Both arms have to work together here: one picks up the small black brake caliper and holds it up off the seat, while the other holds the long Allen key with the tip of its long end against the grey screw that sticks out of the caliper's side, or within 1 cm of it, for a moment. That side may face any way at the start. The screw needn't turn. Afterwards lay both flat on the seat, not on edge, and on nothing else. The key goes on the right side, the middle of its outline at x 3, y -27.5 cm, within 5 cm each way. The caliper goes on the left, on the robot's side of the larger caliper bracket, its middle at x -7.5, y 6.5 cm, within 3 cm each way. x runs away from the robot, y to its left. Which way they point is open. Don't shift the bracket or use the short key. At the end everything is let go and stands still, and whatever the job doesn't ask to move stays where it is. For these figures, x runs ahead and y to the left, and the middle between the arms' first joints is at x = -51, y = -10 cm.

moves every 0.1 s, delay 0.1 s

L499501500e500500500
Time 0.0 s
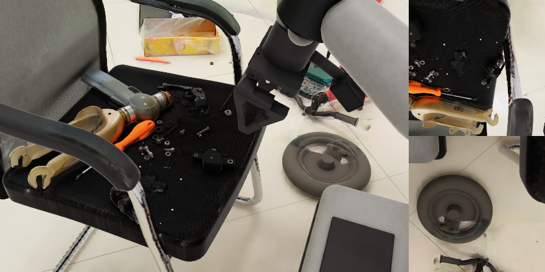C542 R550631458502600499408502538089e619542489 L512598372471595513465502406089e560564289

L497505500501501500500e499500500
L492508499501503500500e498500499
L489509498502504500500e497500499
L488510498502505501500e496501499
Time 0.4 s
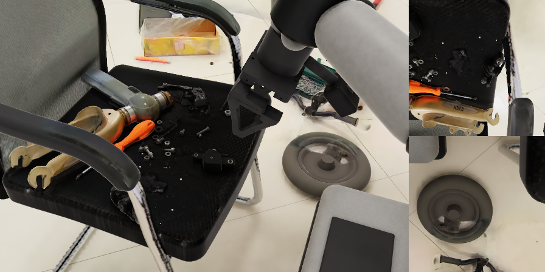C542 R550631458502600499408502538089e619542489 L509601372471595514462502408089e560564289

L487511498503506501500e496502499
L489512499504508500500e494503499
L492512501504510499500e493503500
L496510504503511499500e492503501
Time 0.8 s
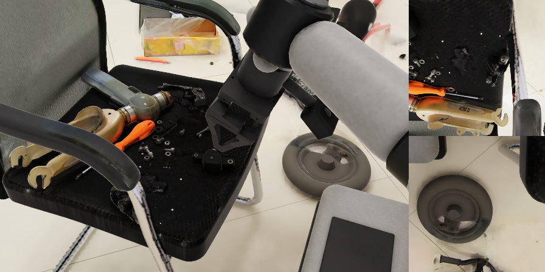C542 R550631458502600499408502538089e619542489 L504607371473594521454507412089e558564289

L500507506503512499500e492503502
L503506507504513499500e493503502
L506507507503512498500e494502502
L510509507502511496500e494502503
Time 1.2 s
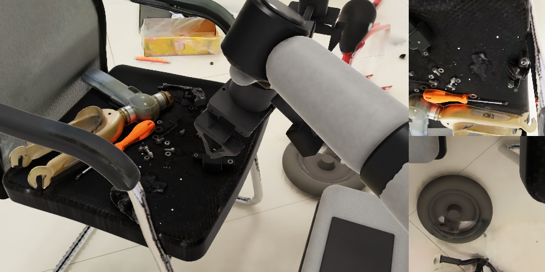C542 R550631458502600499408502538089e619542489 L504611373479594528441511420089e555565290

L511506507502510497500e494502503
L508503506502508498500e496502502
L507503504501505498500e497501502
L505502501500503498500e499501501
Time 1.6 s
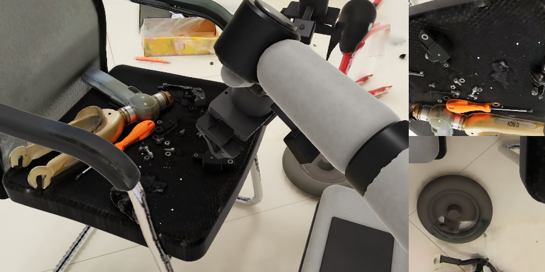C542 R550631458502600499408502538089e619542489 L507613375485594531434514426089e553566291

L504501501
L503502500
L502502500
L502502500
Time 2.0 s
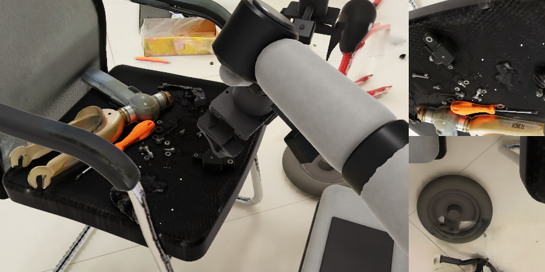C542 R550631458502600499408502538089e619542489 L507612375485594531433514427089e553566291

L502502500
hold
hold
hold
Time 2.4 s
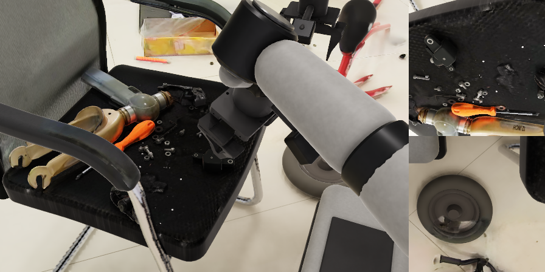C542 R550631458502600499408502538089e618543489 L507613375486594532433515428089e552565291

R496500500 L500503503500502500500
R492501500 L500506506499504500500
R480502500501500500500 L498512515498509501500
R471502502 L493515521497512503500
R457502502502501500500e461510496 L489521533497519505500e472540537
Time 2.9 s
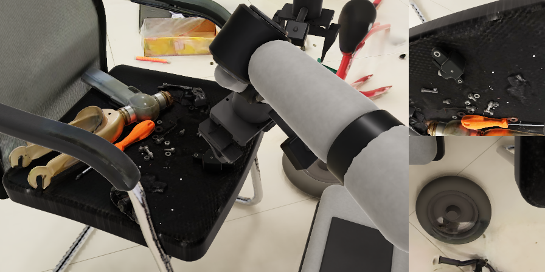C542 R544632458503600499408503539089e612545489 L509620378492595529426514435089e547567296

R450502502503501500500e455511492 L486524545498523506500e471565554
R445501499503501500500 L488527554499524506500
R445503496502500499500 L491529553499524505500
R446502499503500500500 L493530547498524504500
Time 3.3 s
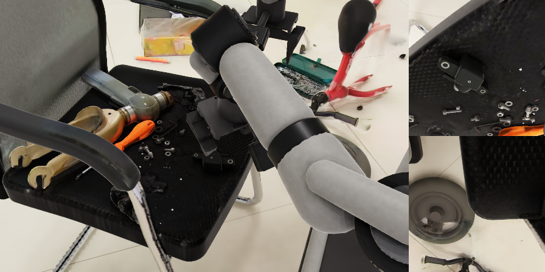C542 R524634460505600503409503541089e597550486 L506632394495596526409506460089e537577312

R449501499 L490532546497526506500e466443542
R464500496501499500500 L490522536498522506500e470440538
R476499497 L485509524499516507500e479449532
R489499497 L482495512500506506500
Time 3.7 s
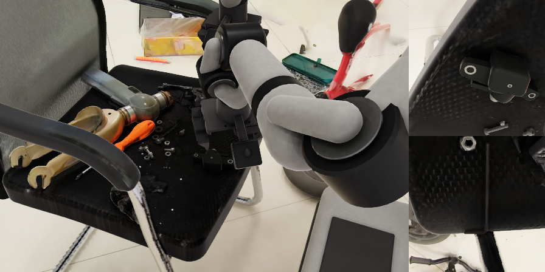C542 R510635460505600506409502542089e585554481 L505645405499597523401503485089e529567324

R494498499 L490492507502501503500
R498498500 L499497504
R498498500
R498498500
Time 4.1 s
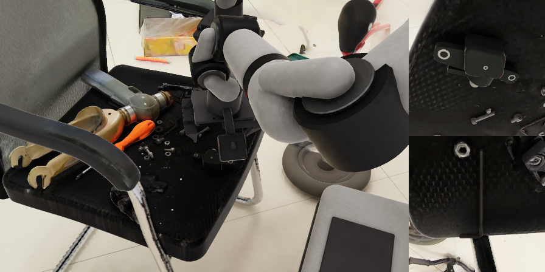C542 R509635460505600506409502542089e584554480 L502642407496597524401500486089e527562327

R498498500
R498498500
R498499500
hold
hold
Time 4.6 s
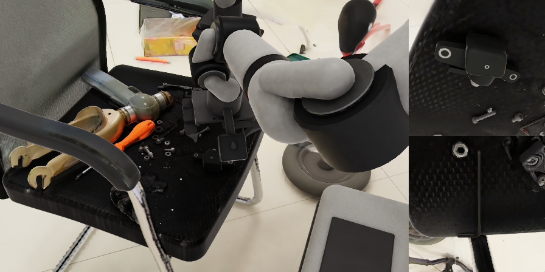C542 R508635460504600506409502541089e584554480 L502642407496597525401500486089e527562327

hold
R500510501498500501460 L501505501500500500492
R500520501495500503460 L500509501500500500492
R502541503491500504460 L501518502500500500495
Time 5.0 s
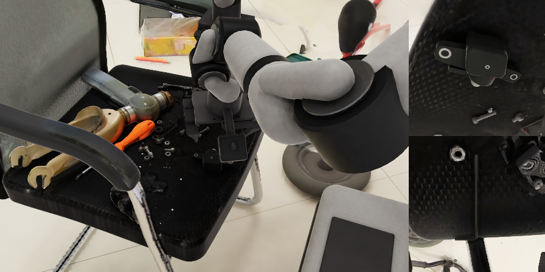C542 R506636459501600503408499540055e584557480 L502643408496597525401500486081e527563327

R506557504488500503465 L501526502e497499512
R509559505489501502481 L502530501e497500514
R509552502492501501494 L498527502
R505536499496501500500 L495519505
